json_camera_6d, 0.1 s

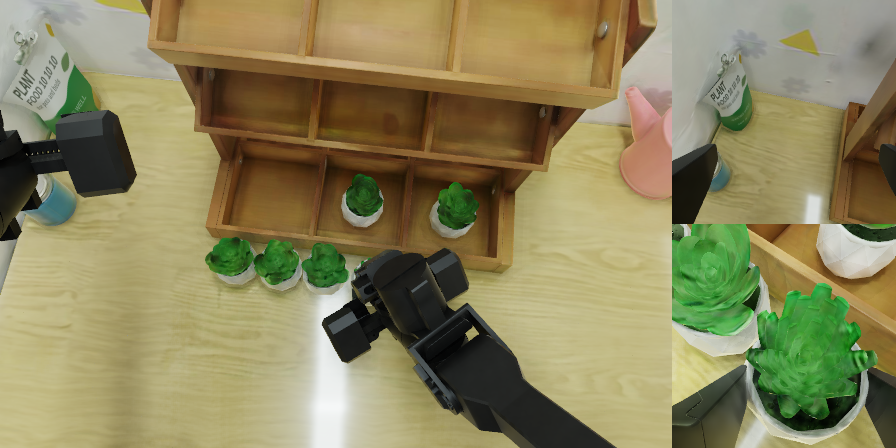R 54 82 727, -31 -27 91, 86 -48 15, 53. L -262 -81 467, -11 -53 84, 99 -13 5, 86. Camera 764, 0 -32 -95
{"right": {"position": [0.054, 0.082, 0.727], "rotation": [-0.397, -0.833, -0.385, 0.863, -0.482, 0.154], "gripper": 0.053}, "left": {"position": [-0.262, -0.081, 0.467], "rotation": [-0.084, -0.835, -0.544, 0.990, -0.132, 0.049], "gripper": 0.086}}

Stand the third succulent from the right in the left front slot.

{"right": {"position": [0.053, 0.068, 0.696], "rotation": [-0.393, -0.832, -0.392, 0.863, -0.481, 0.155], "gripper": 0.046}, "left": {"position": [-0.262, -0.081, 0.467], "rotation": [-0.084, -0.835, -0.544, 0.990, -0.132, 0.049], "gripper": 0.086}}
